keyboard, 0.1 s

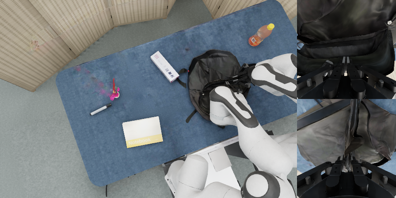R 479 1232 315, -42 91 0, 5 2 -100, 12. L 427 1234 282, 4 75 66, -100 0 6, 1. Camera 1383, 0 99 16, 100 0 0

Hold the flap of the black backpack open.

R> x12 L> a2 r2 s1 x1
